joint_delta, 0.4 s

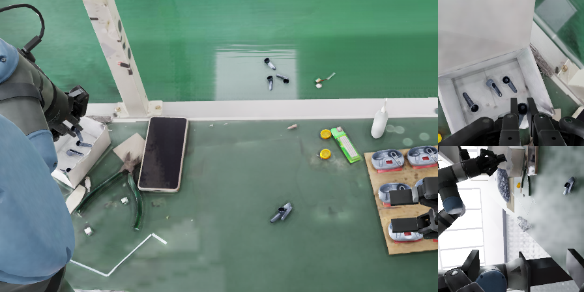R joints -89 -113 -146 0 168 11, 347 -169 151, 2 98 -20, -1 -20 -98, 87. L joints -65 -100 -125 -28 82 -22, 544 367 93, 31 -1 -95, 67 -71 23, 12. Camera -1 2 879, 54 10 -84, 5 -100 -9

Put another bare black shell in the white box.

R500500500500500500501 L505493499505506506489
